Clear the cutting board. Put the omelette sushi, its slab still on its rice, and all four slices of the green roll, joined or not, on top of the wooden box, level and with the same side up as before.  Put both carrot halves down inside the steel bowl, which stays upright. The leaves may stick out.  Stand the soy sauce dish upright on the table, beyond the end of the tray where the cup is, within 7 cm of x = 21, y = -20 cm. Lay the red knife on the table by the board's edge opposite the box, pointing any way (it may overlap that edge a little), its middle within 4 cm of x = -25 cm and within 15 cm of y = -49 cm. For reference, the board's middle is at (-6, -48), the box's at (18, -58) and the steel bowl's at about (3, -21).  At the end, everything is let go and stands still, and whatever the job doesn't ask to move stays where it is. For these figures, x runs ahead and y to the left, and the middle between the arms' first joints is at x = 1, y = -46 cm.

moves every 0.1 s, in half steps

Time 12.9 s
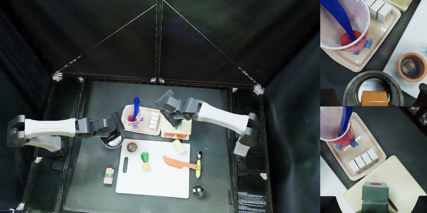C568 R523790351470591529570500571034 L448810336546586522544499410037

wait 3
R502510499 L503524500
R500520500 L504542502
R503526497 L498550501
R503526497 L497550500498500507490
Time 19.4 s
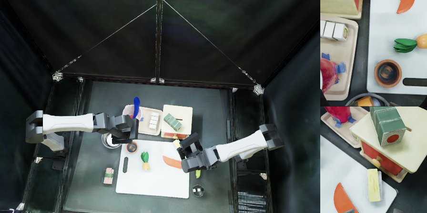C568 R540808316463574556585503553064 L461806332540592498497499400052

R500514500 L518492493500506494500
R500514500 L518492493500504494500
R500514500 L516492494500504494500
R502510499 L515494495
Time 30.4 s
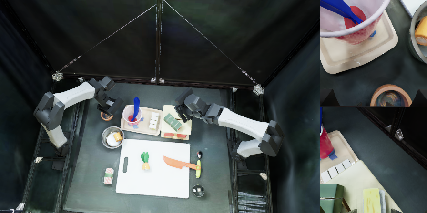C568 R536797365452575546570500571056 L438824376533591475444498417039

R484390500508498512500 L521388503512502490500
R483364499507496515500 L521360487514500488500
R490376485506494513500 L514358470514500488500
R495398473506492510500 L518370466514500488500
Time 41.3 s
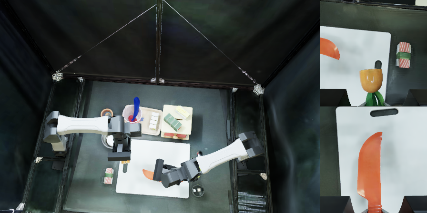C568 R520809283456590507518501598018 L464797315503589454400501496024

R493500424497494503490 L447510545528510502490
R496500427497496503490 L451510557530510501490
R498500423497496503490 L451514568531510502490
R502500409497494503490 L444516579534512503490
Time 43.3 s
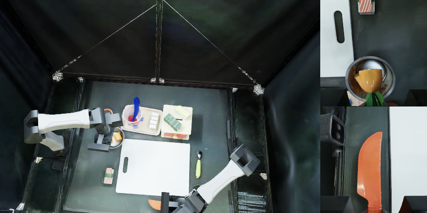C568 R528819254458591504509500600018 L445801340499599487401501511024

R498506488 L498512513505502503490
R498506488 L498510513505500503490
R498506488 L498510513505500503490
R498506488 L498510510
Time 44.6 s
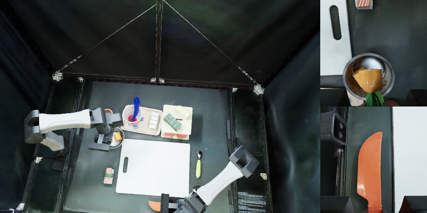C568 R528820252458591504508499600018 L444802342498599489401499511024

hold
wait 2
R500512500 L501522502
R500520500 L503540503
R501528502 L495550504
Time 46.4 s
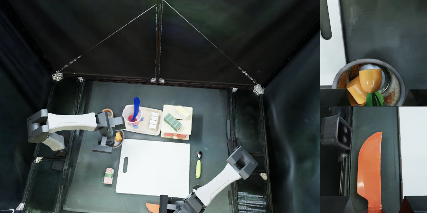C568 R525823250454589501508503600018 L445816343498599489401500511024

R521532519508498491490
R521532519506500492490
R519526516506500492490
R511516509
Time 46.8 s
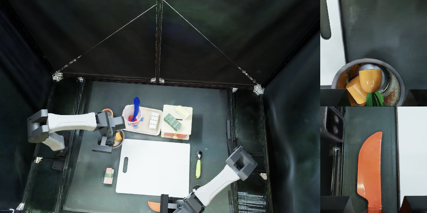C568 R527827252457590503508500600018 L445816343498599489401499511024

R504504505
hold
hold
hold
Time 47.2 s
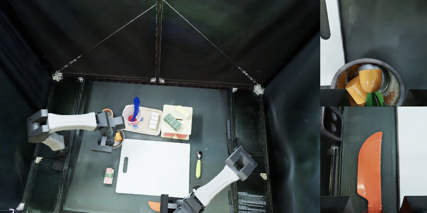C568 R528827252458591504508500600018 L445816343498599489401499511024

hold
hold
R500498500500498500524 L500500500500500500520
R500498500500498500524 L500500500500500500520
R500498500500500500518 L500500500500500500515
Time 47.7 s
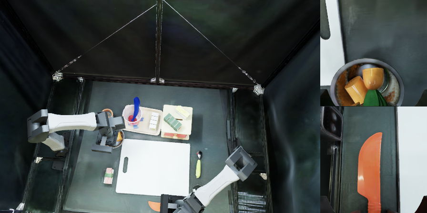C568 R528827252458591504508500600043 L445816343498599489401499511045

hold
hold
hold
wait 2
R488458489494500505500 L513470502500500494500
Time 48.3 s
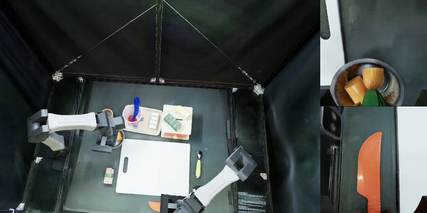C568 R528828253459591505508499600042 L445816343498599489401499511043

R478420480489500512500 L525442505502500487500
R476378478488498513500 L526412506502500487500
R475340477484500519500 L526394506502500487500
R491356489485500516500 L521398506504500489500
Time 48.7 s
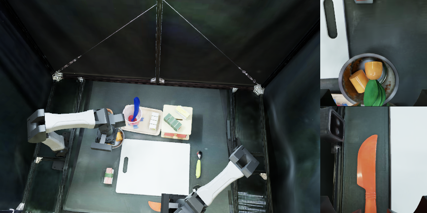C568 R529819253461592506508497600042 L445808343496599489401498511043

R502392499486500514500 L520414504504500486500
R512432508494500508500 L515430503502500487500
R515452508 L511438501504500489500
R512460508495500504500 L513444502504500489500
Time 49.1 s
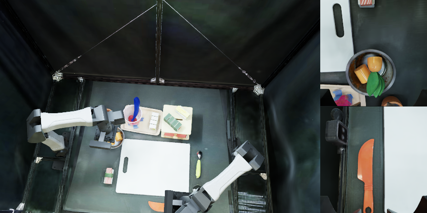C568 R532807255459591504508499600042 L446799343497599489401499511043

R510462505495500504500 L513450502504500489500
R511470507 L506458500502500490500
R510476505 L502464499500500494500
R514480507497500503500 L499466498
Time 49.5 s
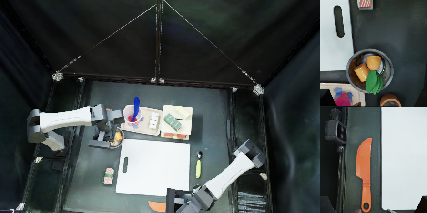C568 R533805257459591504508499600042 L445797343496599489401498511043

R515484508 L502464499500500494500
R515486508 L502466499
R511486504 L506470500502500493500
R506484500 L507474502502500493500
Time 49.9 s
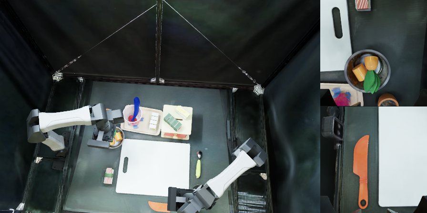C568 R535805258459591505508498600042 L444795343495599488401496511043

R503484497 L508474501502500493500
R503484497 L510474502503500492500
R503484497 L510476502502500490500
R503484497 L508476501501500492500
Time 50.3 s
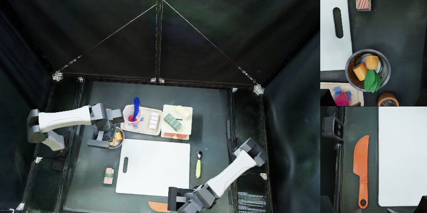C568 R535804259459591504508499600042 L444794343496599489401497511043

R503486497 L506480500502500493500
R503492497 L503484500
L502492499
L502496499
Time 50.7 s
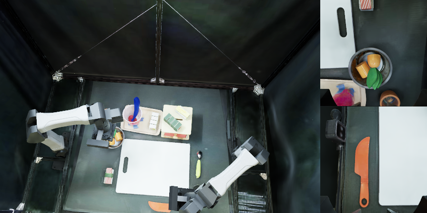C568 R536803258458591503508500600042 L445792343498599489401499511043

hold
hold
hold
hold
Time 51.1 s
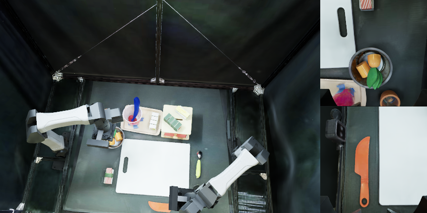C568 R536803258458591503508500600042 L445792343498599489401500511043

hold
hold
hold
hold
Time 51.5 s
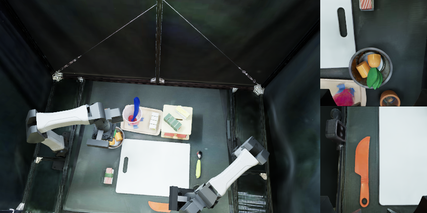C568 R536803258458591503508500600042 L445792343498599489401500511043

hold
hold
hold
hold
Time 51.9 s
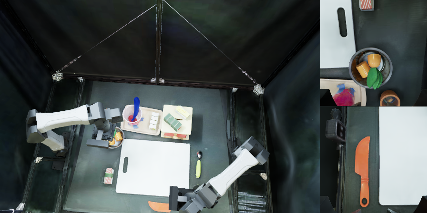C568 R536803258458591503508500600042 L445792343498599489401500511043

done
